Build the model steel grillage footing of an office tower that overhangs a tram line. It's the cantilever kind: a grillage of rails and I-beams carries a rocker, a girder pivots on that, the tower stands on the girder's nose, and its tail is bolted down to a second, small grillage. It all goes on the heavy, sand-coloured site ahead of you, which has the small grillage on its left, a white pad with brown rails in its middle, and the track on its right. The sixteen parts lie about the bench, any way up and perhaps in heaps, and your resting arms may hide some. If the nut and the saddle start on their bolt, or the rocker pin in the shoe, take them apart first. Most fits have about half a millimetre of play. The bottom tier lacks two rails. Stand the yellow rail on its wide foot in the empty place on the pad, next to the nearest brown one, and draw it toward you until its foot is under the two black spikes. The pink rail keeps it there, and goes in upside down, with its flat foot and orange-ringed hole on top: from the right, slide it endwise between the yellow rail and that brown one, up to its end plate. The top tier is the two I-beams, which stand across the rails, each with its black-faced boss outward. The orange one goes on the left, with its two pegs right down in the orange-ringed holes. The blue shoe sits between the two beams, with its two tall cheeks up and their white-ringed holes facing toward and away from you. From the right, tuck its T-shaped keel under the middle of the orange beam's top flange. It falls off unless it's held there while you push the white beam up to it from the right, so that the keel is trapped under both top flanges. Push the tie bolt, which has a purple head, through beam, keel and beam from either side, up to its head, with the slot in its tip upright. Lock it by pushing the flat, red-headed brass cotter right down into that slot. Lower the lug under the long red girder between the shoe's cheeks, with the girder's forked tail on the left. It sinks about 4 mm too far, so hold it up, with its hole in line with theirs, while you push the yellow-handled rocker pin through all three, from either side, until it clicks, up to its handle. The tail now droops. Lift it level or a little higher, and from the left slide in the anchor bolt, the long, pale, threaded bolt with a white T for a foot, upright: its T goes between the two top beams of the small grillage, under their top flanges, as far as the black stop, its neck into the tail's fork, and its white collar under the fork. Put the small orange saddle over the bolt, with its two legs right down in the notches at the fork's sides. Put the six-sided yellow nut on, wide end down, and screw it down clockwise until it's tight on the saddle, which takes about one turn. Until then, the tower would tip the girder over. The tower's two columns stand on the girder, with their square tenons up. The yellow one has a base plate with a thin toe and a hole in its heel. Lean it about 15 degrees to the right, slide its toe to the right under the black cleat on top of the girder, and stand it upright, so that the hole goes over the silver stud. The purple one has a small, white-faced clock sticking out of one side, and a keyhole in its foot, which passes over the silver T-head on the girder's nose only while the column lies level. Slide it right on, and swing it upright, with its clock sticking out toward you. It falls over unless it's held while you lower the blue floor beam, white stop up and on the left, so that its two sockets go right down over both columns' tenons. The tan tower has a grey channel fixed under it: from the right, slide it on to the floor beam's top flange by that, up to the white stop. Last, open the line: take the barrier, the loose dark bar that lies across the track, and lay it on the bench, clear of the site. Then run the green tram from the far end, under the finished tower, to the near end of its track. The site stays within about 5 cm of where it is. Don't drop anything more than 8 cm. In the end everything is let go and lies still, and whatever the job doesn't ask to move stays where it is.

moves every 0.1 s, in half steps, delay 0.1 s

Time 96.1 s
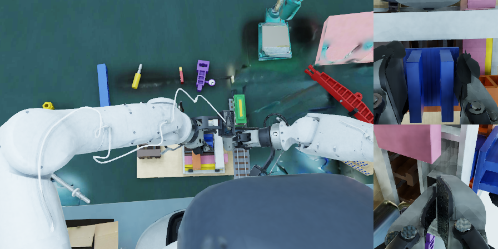C575 R524743303412547498453412499000e610645274 L516733302550587501503500400035e436620276

R488500499
R492502499
R496500498
R498500500
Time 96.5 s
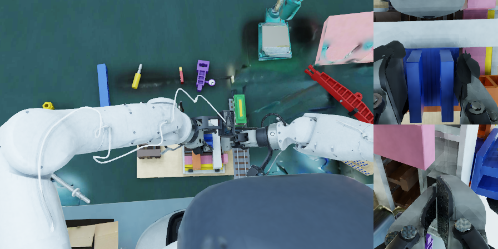C575 R523743303412547498453412499000e609645275 L516733302550587501503500400035e436620276

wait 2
R496500502
R492500501
R490500499
R490500499
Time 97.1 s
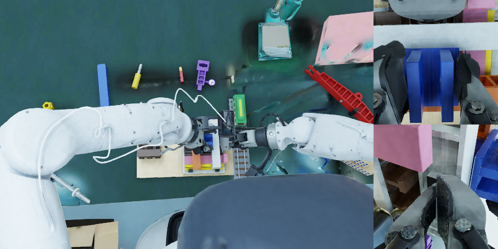C575 R522743303412547498453412499000e608645275 L516733302550587501503500400035e436620276

R488500497
R488500497
R490500497
R490500499
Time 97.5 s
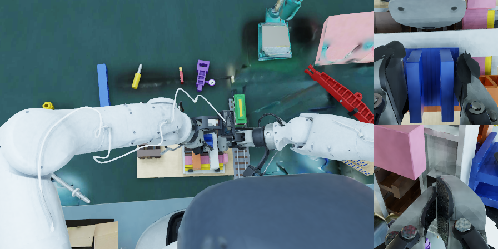C575 R520743303412547498453412499000e608645275 L516733302550587501503500400035e436620276

R494500499
hold
R502502498
R506502499
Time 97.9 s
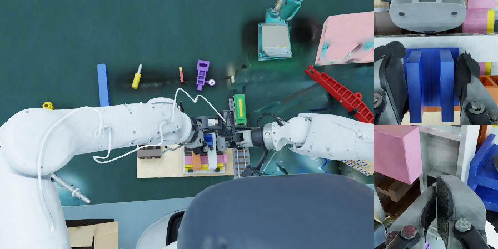C575 R520743303412547498453412499000e607645276 L516733302550587501503500400035e436620276

R506500501
hold
hold
hold
L500500500500500500515
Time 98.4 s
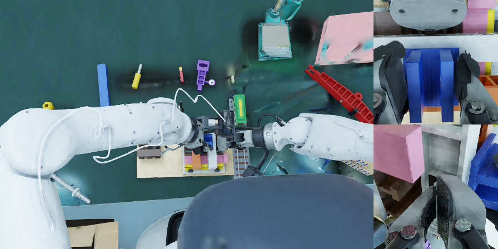C575 R520743303412547498453412499000e608645275 L516733302550587501503500400035e436620276

L500500500500500500515
L500500498500500500510
hold
hold
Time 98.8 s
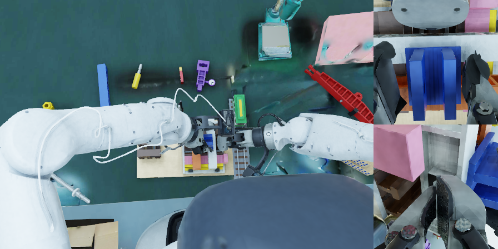C575 R520743303412547498453412499000e608645275 L516733303549587502503500400048e435620276

L502500496
L502500496
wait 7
R516486500 L490484499
R530474499 L480468498
R546466501494504497500 L472454497506498497500
R556464500486506495500 L469450491509498493500
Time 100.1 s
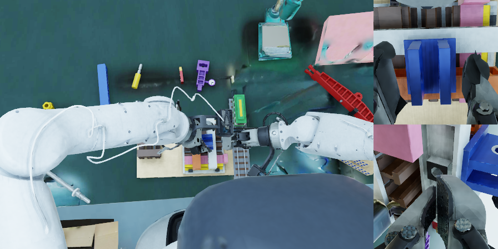C575 R525739303412547498453412500000e611642274 L514729302550587502503501400049e432617275

R552478503477510488540 L480468480516498486500
R540494502471514485540 L492488477524496478500e436514475
R532498499469514485540e522486486 L496502461525496476500e440532476
R534502500470514483536e520488486 L500506460523496476500
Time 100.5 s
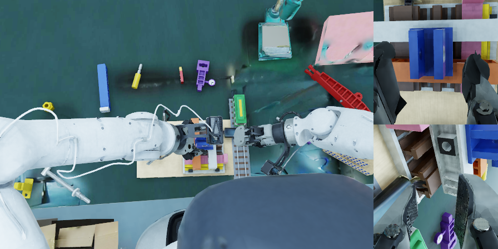C575 R537737303418557495444421523043e618636271 L511722299562577519507519402049e421616270

R530496505471516485524 L500508458522496478500
R530498503472516483511 L500510460522496478500
R532500501472516481500 L498510458522496478500
R532502499474514481500 L498510460522496478500
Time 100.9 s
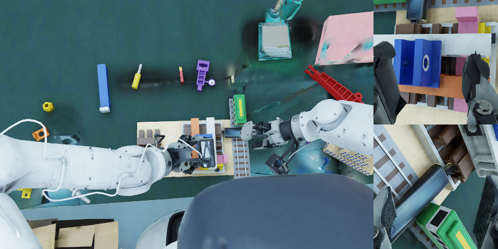C575 R543737304424565492439434544066e620633270 L512722293571562532513534407049e415623267

R532502499474516481500 L498512460522496478500
R532502501474518481500 L498512460522496478500e482570478
R532502503474518479500 L498514460522496478500e483576472
R534504504474518479500 L498514466524494478500
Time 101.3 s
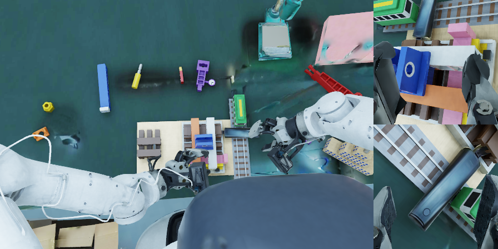C575 R550738303433573487438454563066e620630269 L513722286580542544521549415049e412635263

R534504504478518480500e504496496 L498512466524494478500
R536504504478520478500e507498495 L498514464522496478500
R532500505478522480500 L498514464522496478500e486586444
R532500505480522480500 L500512464524496478500e485588434
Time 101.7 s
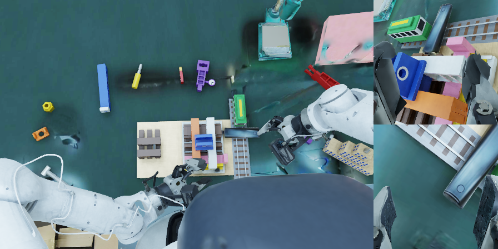C575 R558739303443580482443477579066e620628269 L513723279583518552533560427049e411650257

R532502505480524480500 L493514469524492478500
R534504502480524480500 L497512468524494478500
R536504502482524478500 L494514483513494489500
R536504502484526478500 L492514497
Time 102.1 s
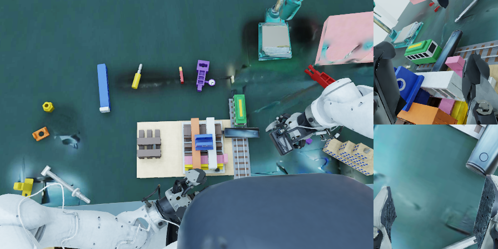C575 R566740303453585478459500591066e620627269 L514724273583495556545566440049e409666242

R534504502486526480500 L496502502e485510466
R536504502486528480500 L496502500e482512460
R538504502488530481500e489478507 L492504503
R538504500490530481500e487474509 L496502500
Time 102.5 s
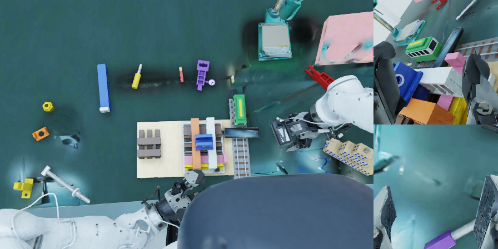C575 R573741304460589479481514597066e620625269 L513724273582494556545566440049e407669236

R540504498492530479500
R536504498492530481500 Le489510467
R534504498496532483500 Le488512459
R536504500498532484500 L494504501
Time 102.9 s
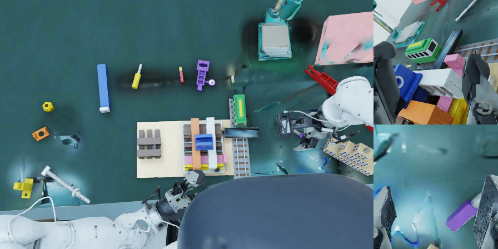C575 R580741305467593483504519598066e620621269 L514724273583494556545566440049e406670234

R537502496499534488500
R536502500503534488500
R535504496505534488500 Le493508471
R532504497507534489500 Le494510465
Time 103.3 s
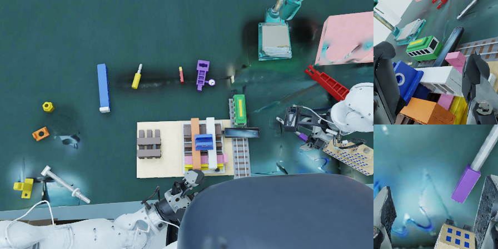C575 R588742306474596493532516594066e623618266 L514724273583494556545566440049e405671231

R517502494503518494500 L494504503
R515500494504516498500 L496502502
R518500498508522497500e527504471
R521502494507520495500 Le496506477
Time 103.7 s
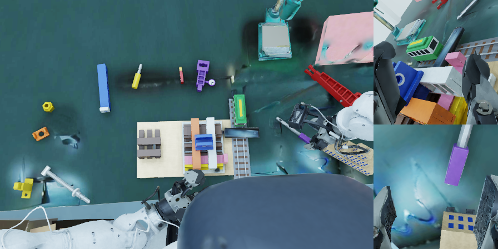C575 R595743306479598503551508586066e627618262 L513724273582494556545566440049e405672227

R504500496502510498500 Le497508474
R504500496502508500500 L496502500
R508502497506510499500
R511502495506512499500
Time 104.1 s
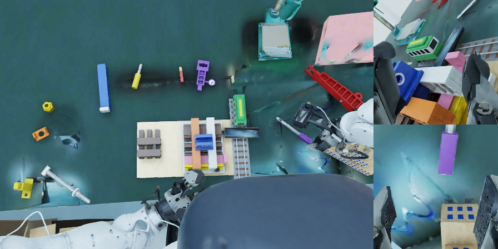C575 R597743306481598509558504581066e630618258 L513724273582494556545566440049e404673224

R508500497506512499500
R508500499506512499500 Le498506480
R504502496504508500500 Le499506476
R500502496
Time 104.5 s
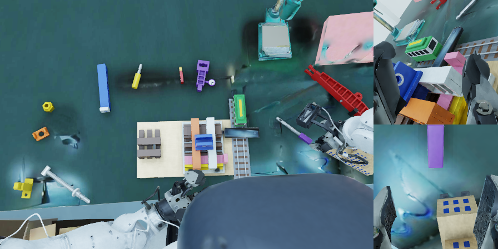C575 R599743306483597515564500577066e633618255 L513724273583495556545566440049e404674222

R496500496
R496500498
R496500498
hold
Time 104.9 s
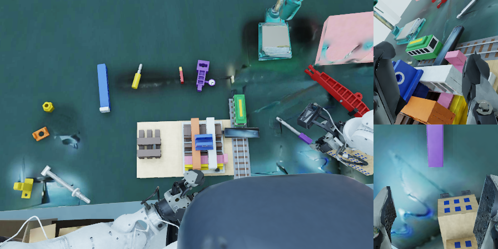C575 R599743306483597515565500576066e633619255 L513724273582495557545566440049e404674221

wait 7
R498512500498498500478
R496522502498498500478
R495526506500500500487
R495526506
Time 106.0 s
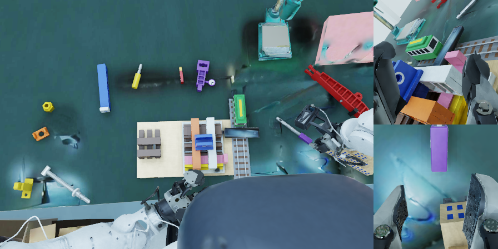C575 R598746306483597514564500577046e631620257 L513724273582495557545566440049e404674221

R495530506
R495530506
R497528506
R497522506
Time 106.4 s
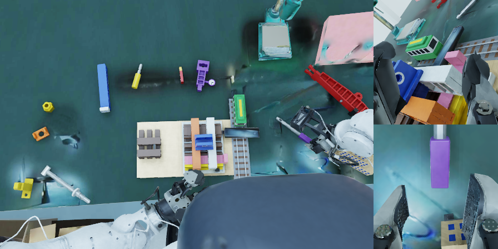C575 R597752307483597514564500577045e629623260 L513724273582495557545566440049e404674221

R500512504
R500510504
R499512508
R497514506
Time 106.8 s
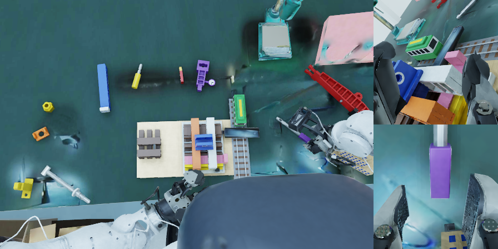C575 R597755307483597514564500577045e628625262 L513724273582495557545566440049e404674221

R498510504e500512500
R500508504e502512498
R501508506
R502506504
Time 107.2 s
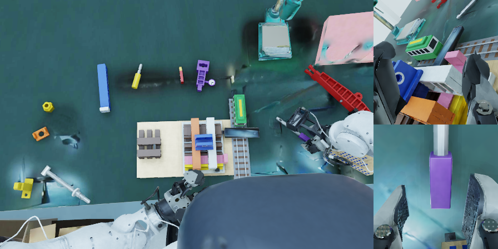C575 R596758307483597514564500577045e627627263 L513724273582495557545566440049e404674221

hold
R500498504500502500460
R502498504502502500460
R502498504502500500470
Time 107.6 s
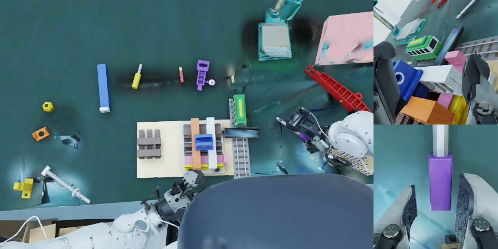C575 R596758307483598514564500577024e627628263 L513724273582495557545566440049e404674221

R500498502500500500485
R500498502500500500485
R500500502500500500485
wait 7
R500480500
R500462500
R490444497500496500490
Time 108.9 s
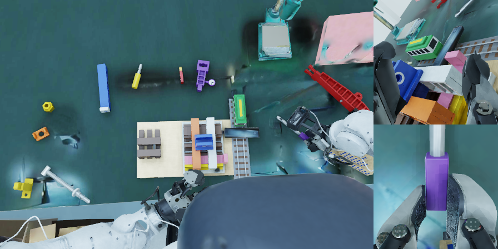C575 R596754308483598514564500577016e628625262 L513724273582495557545566440049e404674221

R482434496500492502490
R460450496502480502490
R446472496502468500490e498492502
R435486489500464502490e489500513
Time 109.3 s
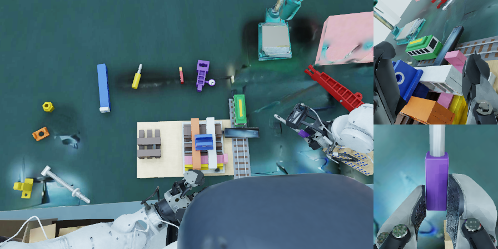C575 R590745307481597512552500585016e629620260 L513724273582495557545566440049e404674221

R430490493500466502490
R429492490500464502490
R429490490500462502490
R431492491500464500490
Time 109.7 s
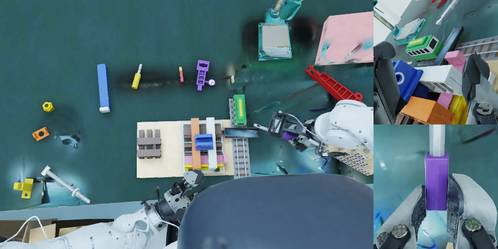C575 R577743306477597507532500595016e625620264 L513724273582495557545566440049e404674221

R429492490502464502490e473506525
R433494491500466502490e478510522
R443496492500472500490
R456498497500478500490
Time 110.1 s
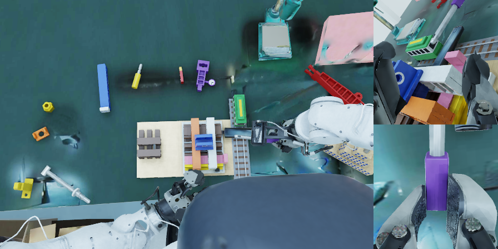C575 R562741304476597501506500600016e619620270 L513724273582495557545566440049e404674221

R466504496500486500490
R474506499502492500490
R478506500
R482506500500498500490
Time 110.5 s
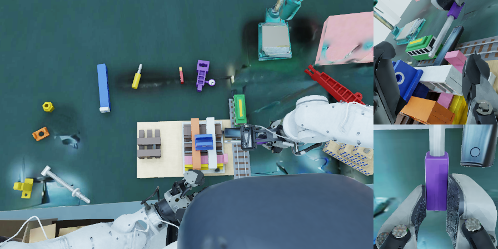C575 R557742303475597499498500600016e615621273 L513724273582495557545566440049e404674221

R484506500
R486504501500498500490
R488504501500496500490
R488504501
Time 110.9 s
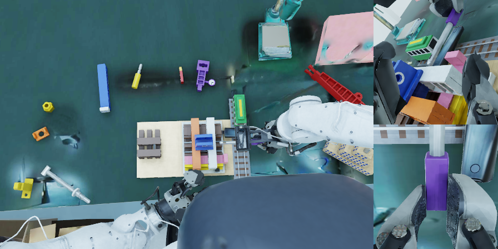C575 R554743303475597499497501600016e613622275 L513724273582495557545566440049e404674221

R490504501
R494502501
Re506506497
Re506506497
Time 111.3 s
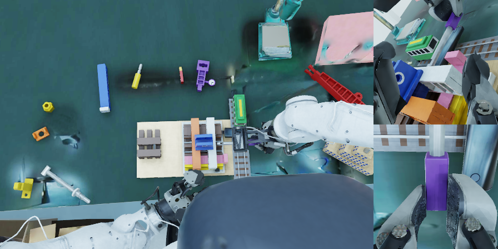C575 R552744303475597498496501600016e611623276 L513724273582495557545566440049e404674221

hold
hold
hold
R500500500502500500505
R498500500
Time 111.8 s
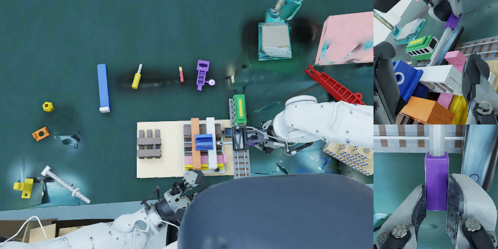C575 R552744303475597499496500600016e612623275 L513724273582495557545566440049e404674221

R496500498
hold
R494500497
R490500497
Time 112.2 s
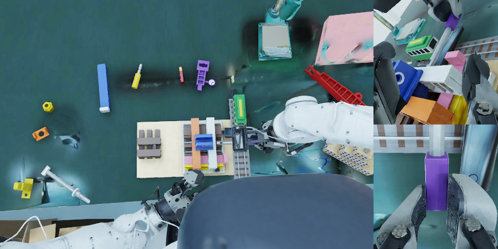C575 R551744303475597499496500600016e612623275 L513724273582495557545566440049e404674221

R488500497
R488500499
R492500499
hold
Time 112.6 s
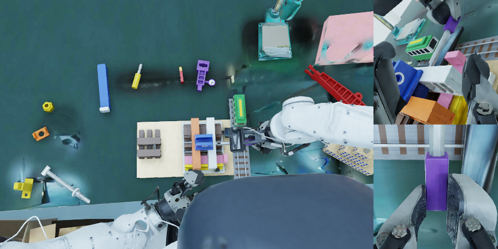C575 R549744303475597499496500600016e611624276 L513724273582495557545566440049e404674221

hold
hold
R496500500
R492500499
R490500499
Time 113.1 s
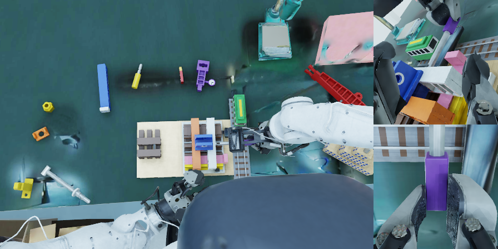C575 R549744303475597499496500600016e611624276 L513724273582495557545566440049e404674221

R492502499502502500500
R492502499
R490500495
R488500497
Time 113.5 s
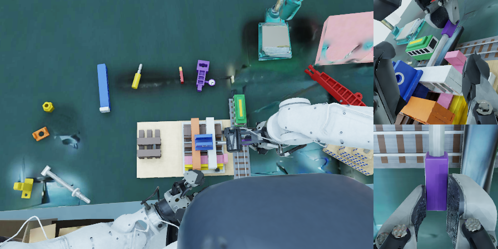C575 R547744303475597501497499600016e610624277 L513724273582495557545566440049e404674221

R488500497
R490500497
R492500499
R494500499
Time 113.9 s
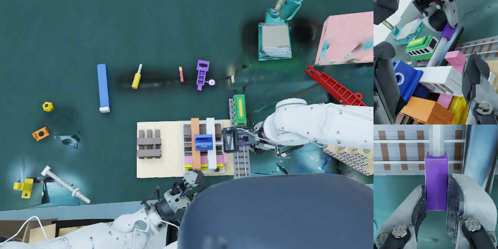C575 R545744303475597500497499600016e609624277 L513724273582495557545566440049e404674221

hold
hold
hold
R490498501500500500490
R480498500
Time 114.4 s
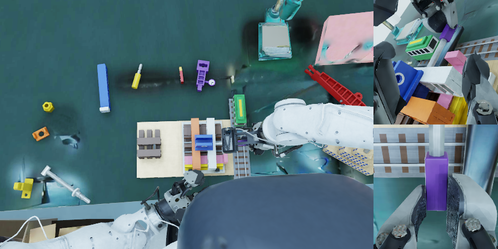C575 R544744303475597500497499600016e608624278 L513724273582495557545566440049e404674221

R476498499500500498490
R476498499
R474498499
R478498500
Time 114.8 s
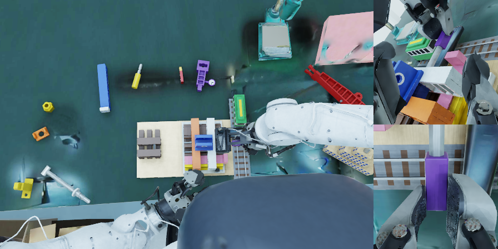C575 R539743302476597500497499600016e604625279 L513724273582495557545566440049e404674221

R486498501500500498490
R492500501
R494500499
R492500499
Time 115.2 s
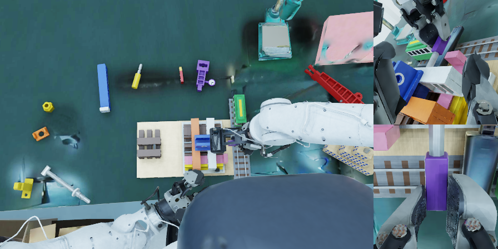C575 R537743302477597500497499600016e602625280 L513724273582495557545566440049e404674221

R488500499
R488500499
R488500499
R488500499
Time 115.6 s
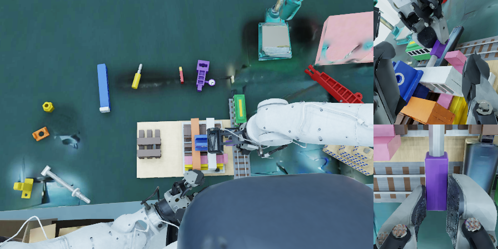C575 R535743302477597500497499600016e601625281 L513724273582495556545566440049e404674221

R486500501
R492500499e502510500
Re506508499
hold
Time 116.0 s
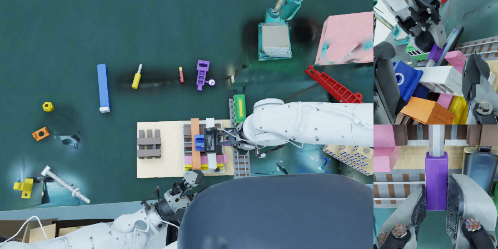C575 R533743302477597500497499600016e600626281 L513724273582495556545566440049e404674221

hold
hold
R490500499
R480502498
R482502500
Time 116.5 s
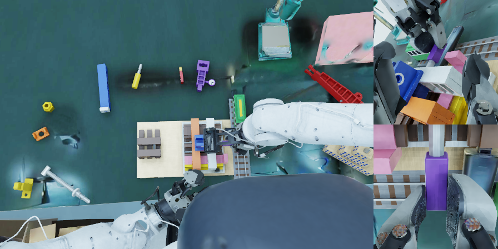C575 R532743302477597500497499600016e600627281 L513724273582495556545566440049e404674221

R486500499
R486500499
R484502500500500502490
R488502501
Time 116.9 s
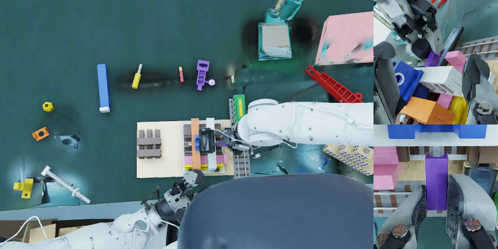C575 R529744302477597500497499600016e598628282 L513724273582495556545566440049e404674221

R492500499
R494500499
R494500499
R494500499
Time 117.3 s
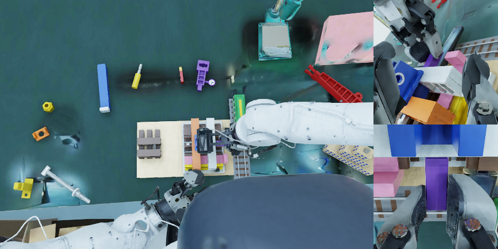C575 R528744302476597500497499600016e597628282 L513724273582495556545566440049e404674221

R492500499
R492500499
R494500499
hold
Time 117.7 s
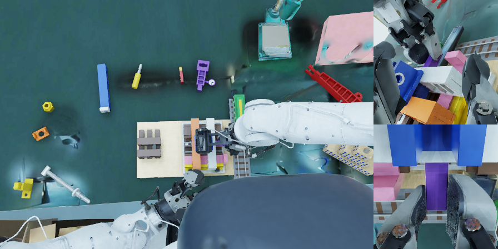C575 R527744302476597500497499600016e597628283 L513724273582495556545566440049e404674221

hold
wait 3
R496500500500500502516
R496500500500500502516
R500500500500500500512
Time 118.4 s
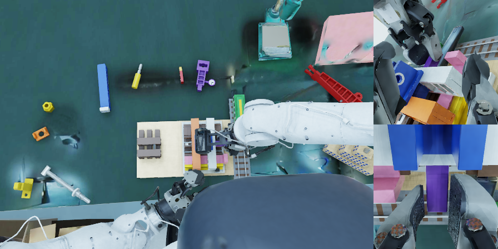C575 R527744302476597500497499600024e596628283 L513724273582495556545566440049e404674221

R504500500
R504500500
R504502502
R504502502
R506500503
R506500503
R506500503
R506500503
R506500503
R504500500
hold
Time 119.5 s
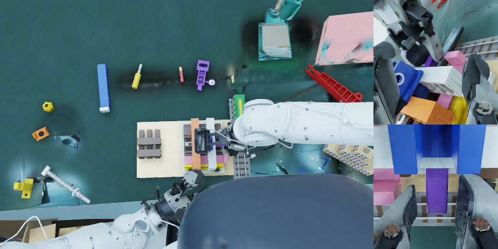C575 R527744302476597500497499600031e597628282 L513724273582495556545566440049e404674221

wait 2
R508482499
R512464499
R507438509502504502500
R503422512504508504500
